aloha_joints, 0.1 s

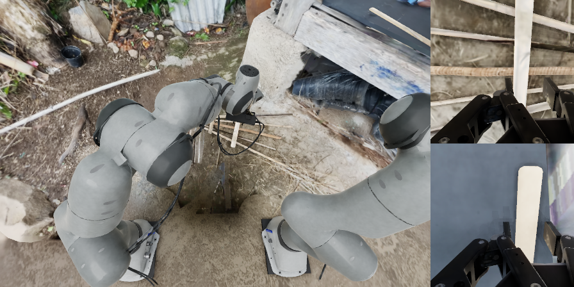R joints -47 26 11 -48 -6 82 -70, 514 -760 518, 10 -9 -99, -52 85 -12, 42. L joints -48 36 7 -96 -5 133 -23, 518 -146 89, 3 -1 -100, 25 97 0, 39. Camera -6 -5 903, 44 -2 -90, -2 -100 2
[-0.831, 0.632, 0.123, -1.669, -0.093, 2.316, -0.397, 0.45, -0.829, 0.457, 0.184, -0.841, -0.098, 1.424, -1.222, 0.48]

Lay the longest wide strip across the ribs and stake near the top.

[-0.831, 0.632, 0.123, -1.669, -0.093, 2.316, -0.397, 0.44, -0.833, 0.454, 0.185, -0.853, -0.090, 1.431, -1.229, 0.48]
